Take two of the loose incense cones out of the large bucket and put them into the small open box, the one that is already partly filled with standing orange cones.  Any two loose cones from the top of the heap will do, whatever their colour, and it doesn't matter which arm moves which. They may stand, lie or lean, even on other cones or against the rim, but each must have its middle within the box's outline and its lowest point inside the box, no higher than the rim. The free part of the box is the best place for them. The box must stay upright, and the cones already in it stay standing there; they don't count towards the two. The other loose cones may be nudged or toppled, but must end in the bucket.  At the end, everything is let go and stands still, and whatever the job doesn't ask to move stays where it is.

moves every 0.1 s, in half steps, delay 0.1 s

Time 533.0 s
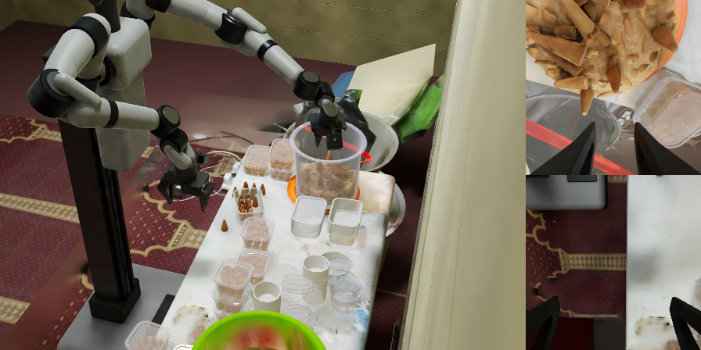C537 R451780586497600501595503469089e389678559 L545786658491598517401493486031e480703688

L499532496
L501506496
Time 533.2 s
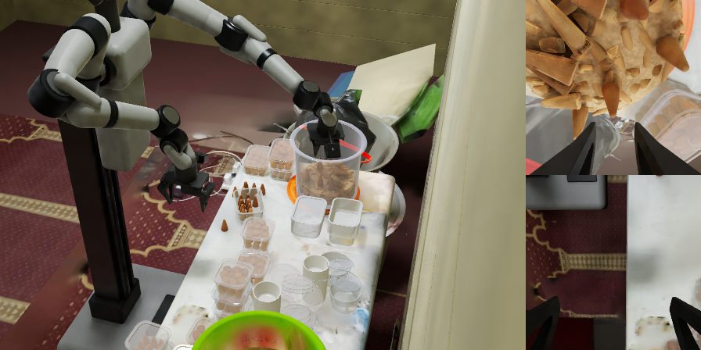C537 R451780586497600501595503469089e389678559 L544792658490598517401492486031e480706687

L503496497
L505492496
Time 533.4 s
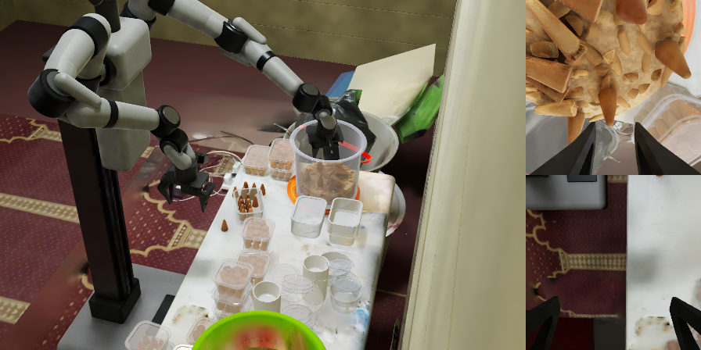C537 R451780586497600501595503469089e389678559 L544792657490598517401492486031e480707687

L506494498
L504494499
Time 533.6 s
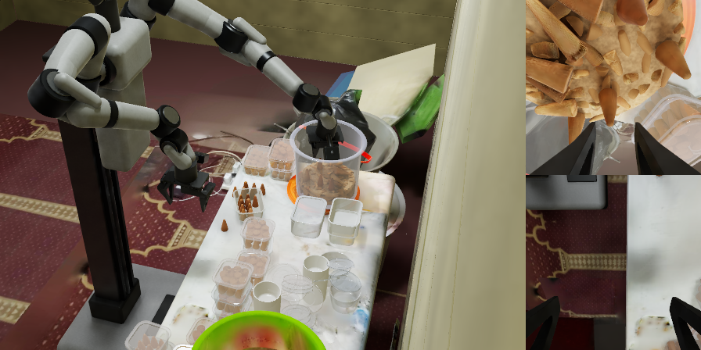C537 R451780586497600501595503469089e389678559 L544792657490598517401492486031e480707687

L504494499
L502496499
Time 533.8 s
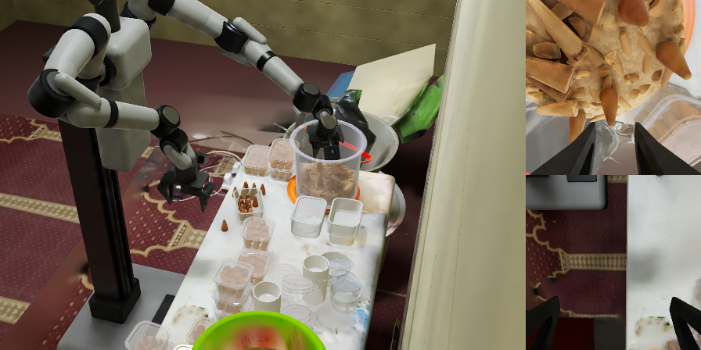C537 R451780586497600501595503469089e389678559 L544792657490598516401492486031e480707687

L502496499
hold
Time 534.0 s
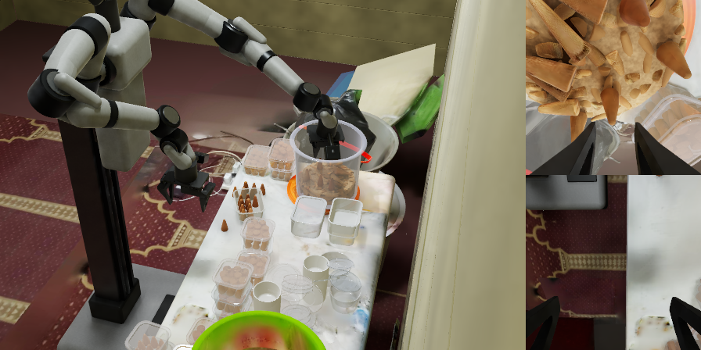C537 R451780586497600501595503469089e389678559 L544791657490598516401492485031e480706687

hold
L501512504
L504528505
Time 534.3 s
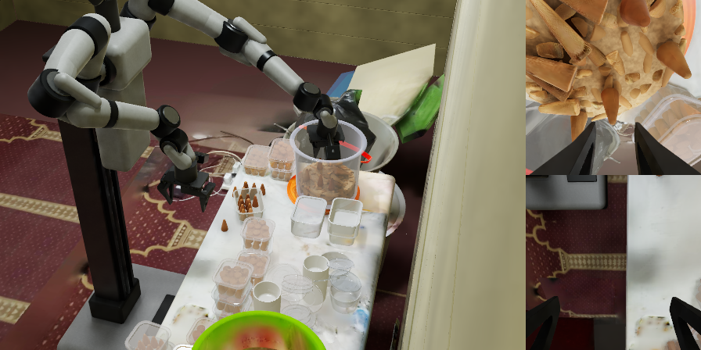C537 R451780586497600501595503469089e389678559 L545791657490598516401493485031e480706686

L502536506
L492542500
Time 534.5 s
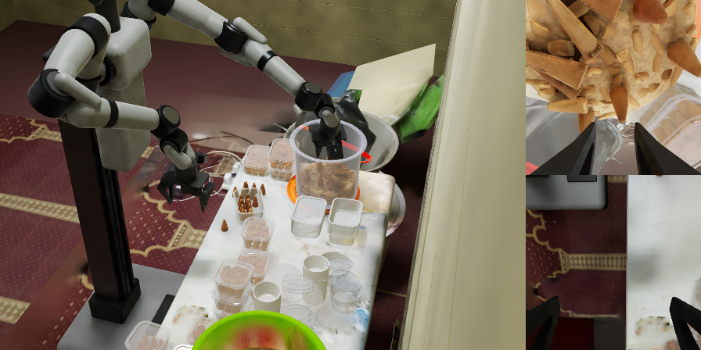C537 R451780586497600501595503469089e389678559 L546793658491598516401494485031e480708685

L492528496499502503468
L497512497501502502468
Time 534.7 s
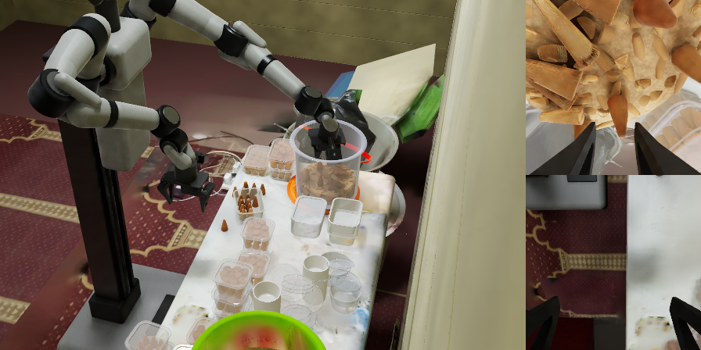C537 R451780586497600501595503469089e389678559 L545796658490598516401493485018e480709684

L499504498500502500482
L497504499500500500492
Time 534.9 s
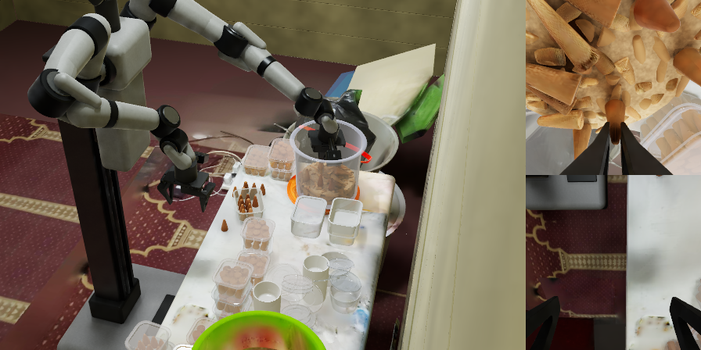C537 R451780586497600501595503469089e389678559 L546796658491598516401493485009e479709684

L496506501500500500492
L496504499500500500492
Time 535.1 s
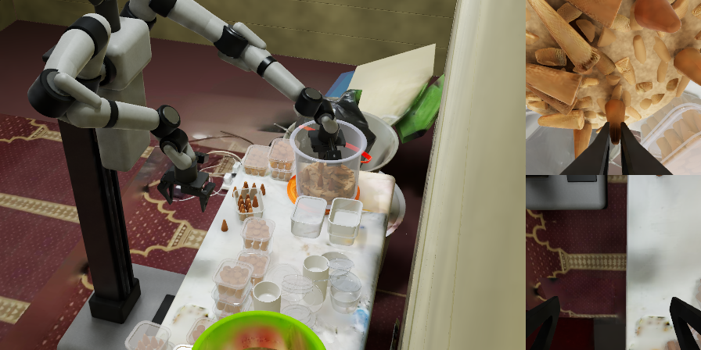C537 R451780586497600501595503469089e389678559 L546796658491598516401493485009e479709684

L497474499
L496446501
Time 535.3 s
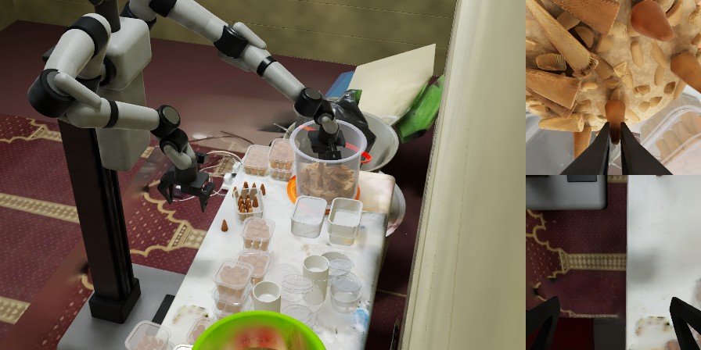C537 R451780586497600501595503469089e389678559 L545796656490598516401493486009e480708685

L504400507
L511364509
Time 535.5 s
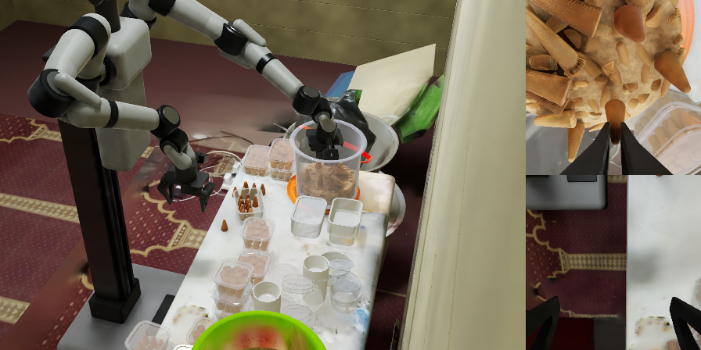C537 R451780586497600501595503469089e389678559 L544789656490598516401492487009e480704687

L504352507
L494356502
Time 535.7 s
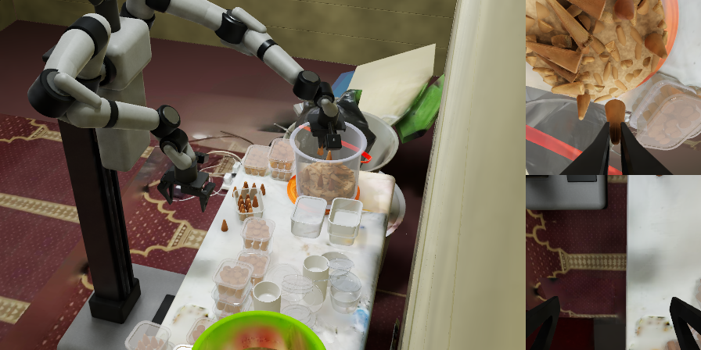C537 R451780586497600501595503469089e389678559 L545774656491598516401493487009e480696690

L457390476500504500492
L424422451500508500492
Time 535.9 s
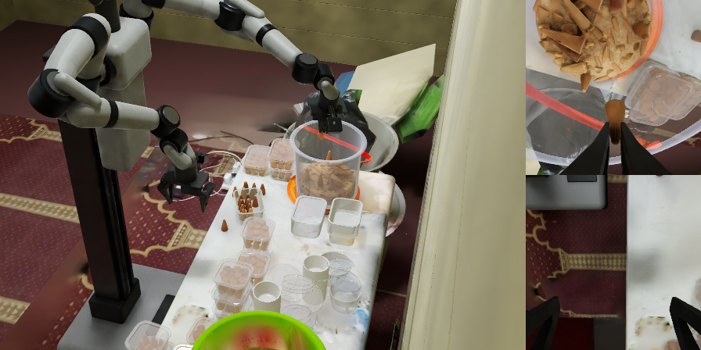C537 R451780586497600501595503469089e389678559 L542761654492598516401495487009e479689693

L397466432501510502492
L389494426501510502492
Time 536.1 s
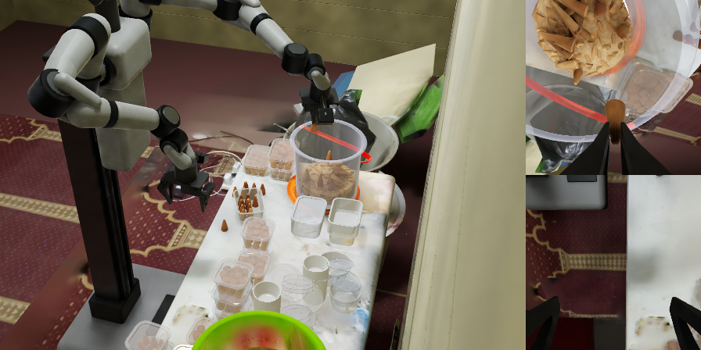C537 R451780586497600501595503469089e389678559 L533756647493598516401494491009e478685694

L389516426502514499492e496492480
L392522425501516497492e497502471
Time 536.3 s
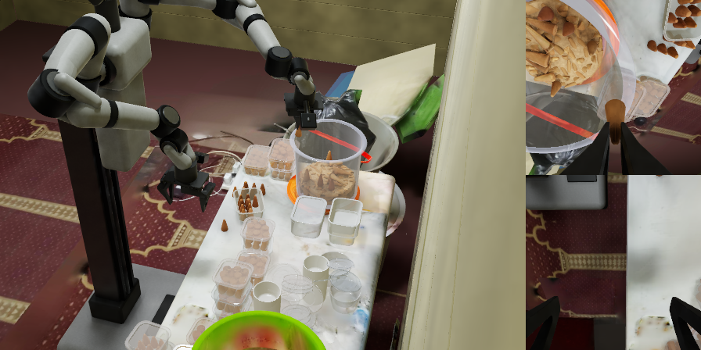C537 R451780586497600501595503469089e389678559 L521759641492598516400493494009e478684693

L402552430501524497492
L417578436499528496492
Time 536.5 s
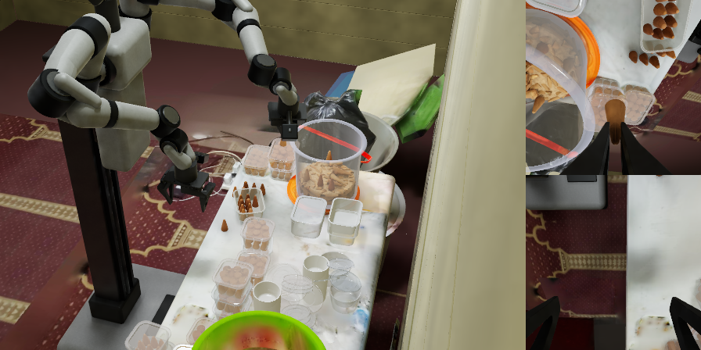C537 R451780586497600501595503469089e389678559 L512760632497599517400496502009e478687690

L430620459500530500492
L443634472502534499492
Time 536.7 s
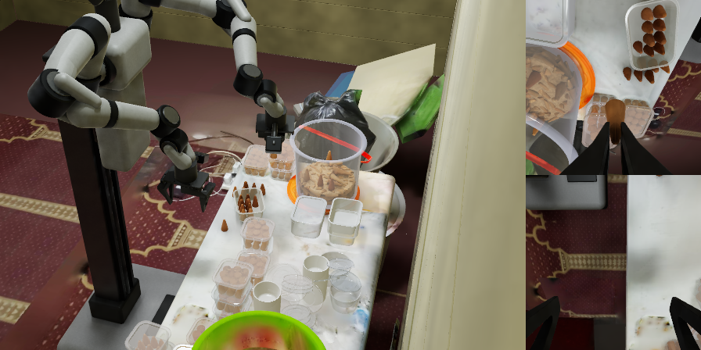C537 R451780586497600501595503469089e389678559 L505771628499599517401497512009e479693688

L454632475501536497492
L455628470499534498492
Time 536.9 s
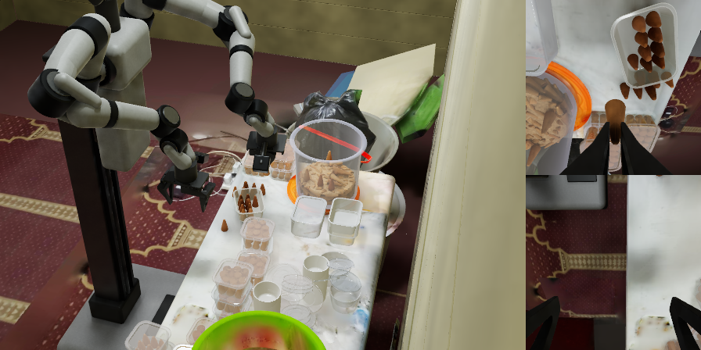C537 R451780586497600501595503469089e389678559 L501784626502598517403498525009e479702687

L465600475499526498492
L474576485499518498492
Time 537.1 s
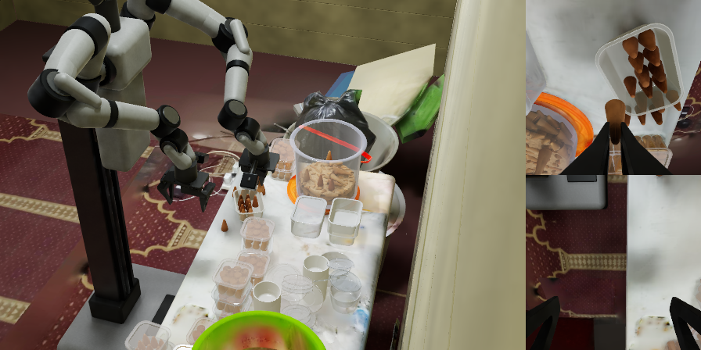C537 R451780586497600501595503469089e389678559 L497796623504599517406498534009e478708685

L487538492499510498492
L497512497
